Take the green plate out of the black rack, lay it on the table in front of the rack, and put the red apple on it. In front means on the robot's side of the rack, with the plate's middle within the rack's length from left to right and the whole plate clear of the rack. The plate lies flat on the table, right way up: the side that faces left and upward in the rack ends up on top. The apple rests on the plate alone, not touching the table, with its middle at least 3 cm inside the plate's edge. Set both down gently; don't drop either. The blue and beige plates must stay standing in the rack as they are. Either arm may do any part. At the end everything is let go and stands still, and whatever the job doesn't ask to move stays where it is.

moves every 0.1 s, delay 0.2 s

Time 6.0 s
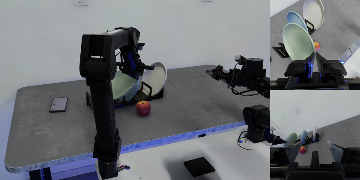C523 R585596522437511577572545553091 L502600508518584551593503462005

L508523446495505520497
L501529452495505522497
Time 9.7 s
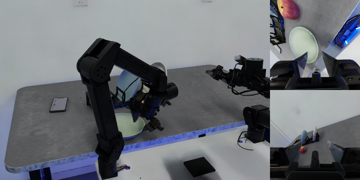C523 R585596522437511577572545553091 L502633474472589536564546438053

L508492563501497473522
L511492565502498473515
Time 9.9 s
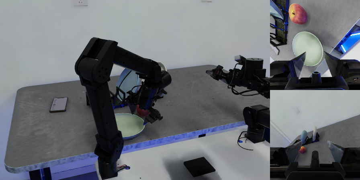C523 R585596522437511577572545553091 L502630482481592535572537441067

L511492562503498474513
L510492558503498475507
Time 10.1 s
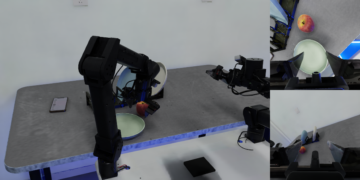C523 R585596522437511577572545553091 L502629494495593535580525445081

L510493543502499480500
L509494530502501486500
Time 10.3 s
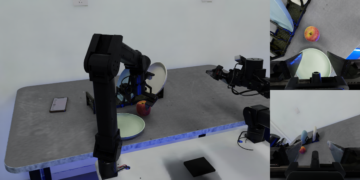C523 R585596522437511577572545553091 L502628506508593537585513449088

L508496515501502492500
L506498507501502496500
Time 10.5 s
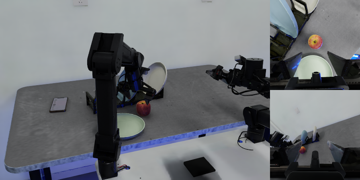C523 R585596522437511577572545553091 L503627513517591538587504450090

L505499504501502498500
L505499503
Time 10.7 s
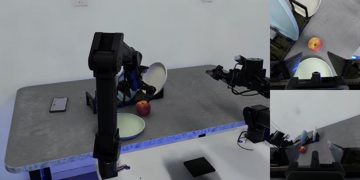C523 R585596522437511577572545553091 L503626515520590538587502450090

L505499503
L505498503
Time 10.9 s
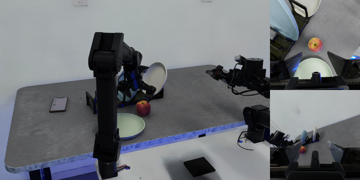C523 R585596522437511577572545553091 L504626516520590538587502450090

L504499502
L502499502
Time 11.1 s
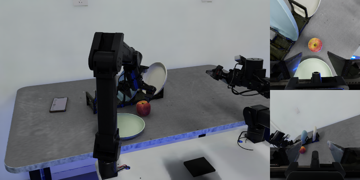C523 R585596522437511577572545553091 L504626516521590538586501450090

hold
hold
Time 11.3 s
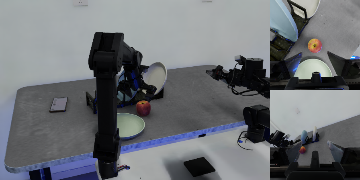C523 R585596522437511577572545553091 L505626516522590538586501449090

hold
hold
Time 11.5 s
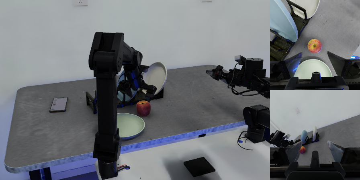C523 R585596522437511577572545553091 L505626516522590538586501449090

L501504502
L501508504
L503517507
L505525509
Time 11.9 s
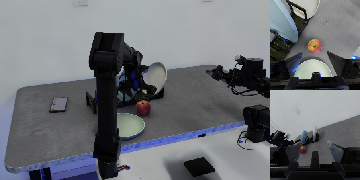C523 R585596522437511577572545553091 L505627517522590538586501449090

L507529511
L507528513
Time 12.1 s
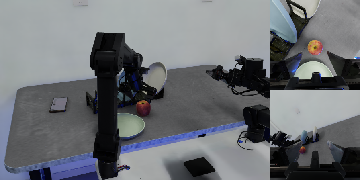C523 R585596522437511577572545553091 L505630519522590538586501449090

L505523511
L504518508
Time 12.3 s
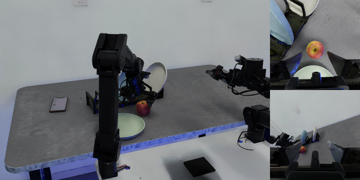C523 R585596522437511577572545553091 L507636521522590538585500448090

L502511505
L501507502
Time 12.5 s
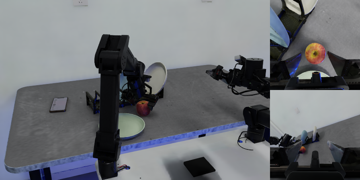C523 R585596522437511577572545553091 L508640523523590538585500448090

L500504500500498500460
L499504500500498500460
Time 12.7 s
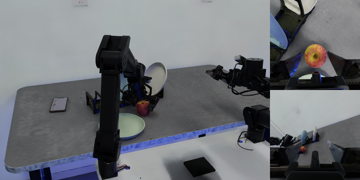C523 R585596522437511577572545553091 L509642524523589538585500448090

L499503499499499501460
L498503499499499501460
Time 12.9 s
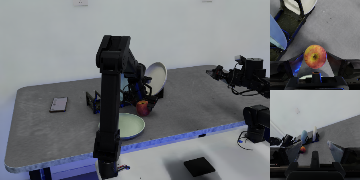C523 R585596522437511577572545553091 L509642524523589539586500448073

L498503499499499501460
L498503498499499501460
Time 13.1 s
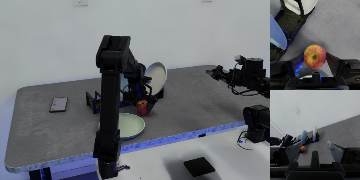C523 R585596522437511577572545553091 L509642524523589539586500448069

L498503499
L499502498
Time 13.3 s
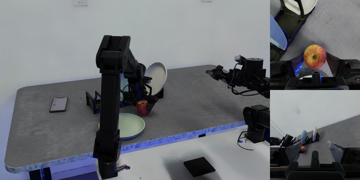C523 R585596522437511577572545553091 L509642524523589539586500449069

L499502498
L499502498
L500502498
L500502499
L499502499
L498495497
L498489496
L495476494
L495463496
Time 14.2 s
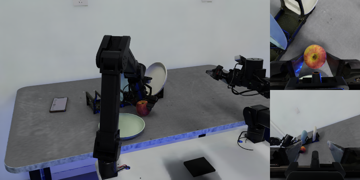C523 R585596522437511577572545553091 L509642523522590538586500449069

L497463500503501499490
L498472500503501499490
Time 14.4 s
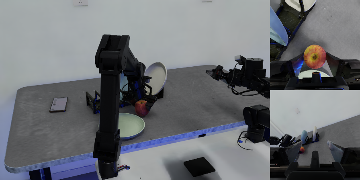C523 R585596522437511577572545553091 L507639521521591536586500450069

L499484500
L500489503
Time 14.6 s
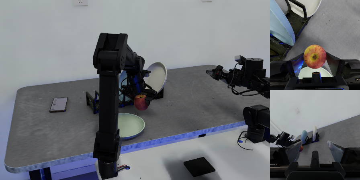C523 R585596522437511577572545553091 L506633521521590537586501450069

L502491504503501498490
L502491504503501498490
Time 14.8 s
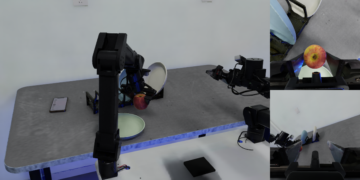C523 R585596522437511577572545553091 L506632520521591537586500450069

L502491504503501498490
L502491504503501498490
L502493504
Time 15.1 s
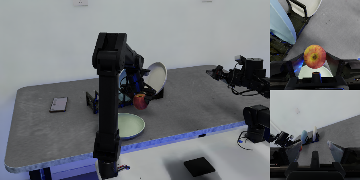C523 R585596522437511577572545553091 L506632520521591537587500450069

L502496503
L501498502
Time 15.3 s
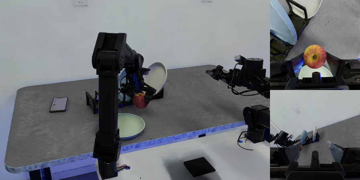C523 R585596522437511577572545553091 L506630521522590538586500450069

L501498501
hold
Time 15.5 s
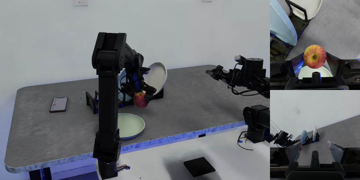C523 R585596522437511577572545553091 L506630521522590538586500449069

hold
hold
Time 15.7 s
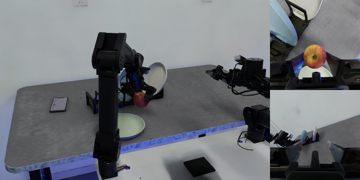C523 R585596522437511577572545553091 L506630521522589539586500449069

hold
L494500493500499500490
L488499487500498500490
L474498473499496501490
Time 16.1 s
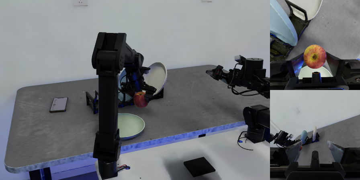C523 R585596522437511577572545553091 L506629521523589539586500449069

L465499462499494501490
L462504458499494500490
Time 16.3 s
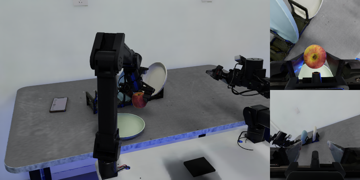C523 R585596522437511577572545553091 L503629518522589540587500451069

L465510460499495500490
L474520469
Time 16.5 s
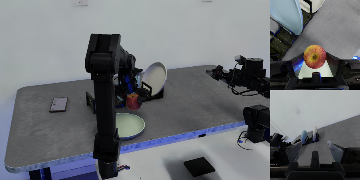C523 R585596522437511577572545553091 L496628510520589541589501455069

L481525478
L489525487
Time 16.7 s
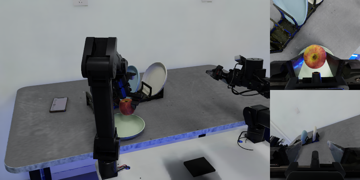C523 R585596522437511577572545553091 L489631502518590540591500458069

L493520493
L497512498
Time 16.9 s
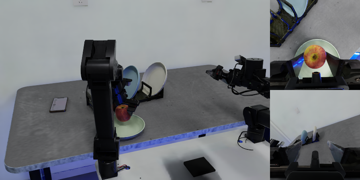C523 R585596522437511577572545553091 L486636498518590540591500458069

L499508500
L500504500
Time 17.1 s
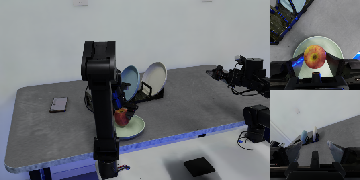C523 R585596522437511577572545553091 L485639497518590540591500458069

L500503499
L500502499
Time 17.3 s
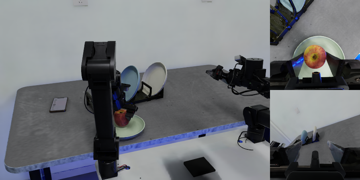C523 R585596522437511577572545553091 L485640497518589541591501458069

L500502498
L500502498
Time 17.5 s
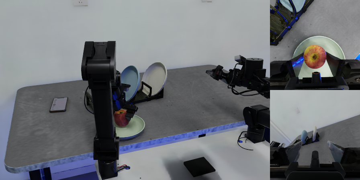C523 R585596522437511577572545553091 L485640497518589541591501458069

L500502499
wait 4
L500500499500500500523
L500499499500500500523
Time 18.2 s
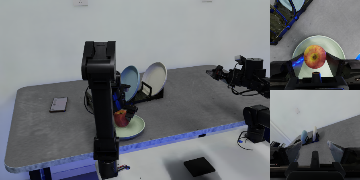C523 R585596522437511577572545553091 L485641497519589541591500458069

L499495498500500500519
L498491496
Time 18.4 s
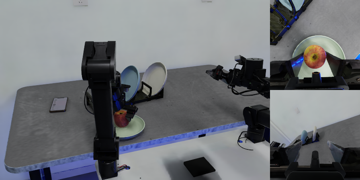C523 R585596522437511577572545553091 L485641497519590541591500458080

L496479491
L494470486
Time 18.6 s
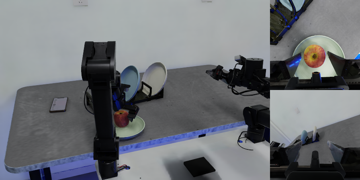C523 R585596522437511577572545553091 L485640497519589541591500458090

L493464482
L493462479
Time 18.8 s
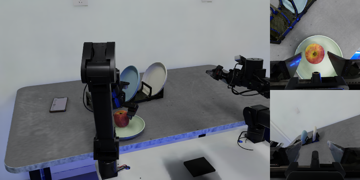C523 R585596522437511577572545553091 L484635495518589542591501458090

L495471482
L496480485
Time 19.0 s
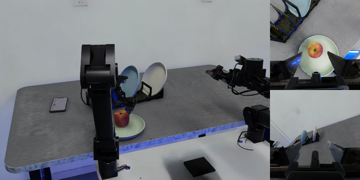C523 R585596522437511577572545553091 L482628493518589542591501458090

L498492491
L500497496
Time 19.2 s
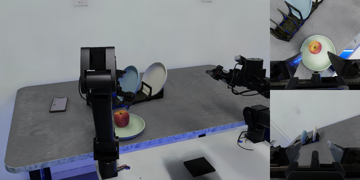C523 R585596522437511577572545553091 L481622490518589542591501458090

L500500498
hold
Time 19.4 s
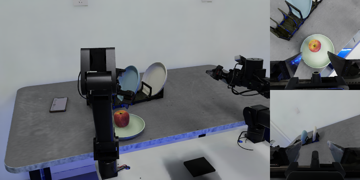C523 R585596522437511577572545553091 L481621489518589541591501458090

hold
hold
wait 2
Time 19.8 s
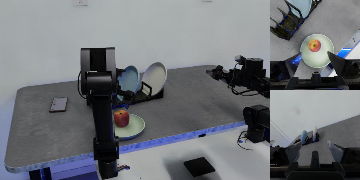C523 R585596522437511577572545553091 L481621489519589541591500458090

hold
hold
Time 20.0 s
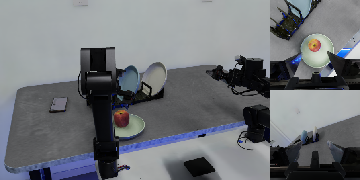C523 R585596522437511577572545553091 L481621488519590540591500458090

hold
hold
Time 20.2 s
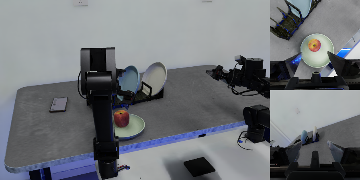C523 R585596522437511577572545553091 L481621488519590540591500458090

hold
hold
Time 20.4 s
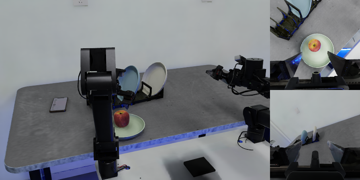C523 R585596522437511577572545553091 L481621488519590541591500458090

hold
hold
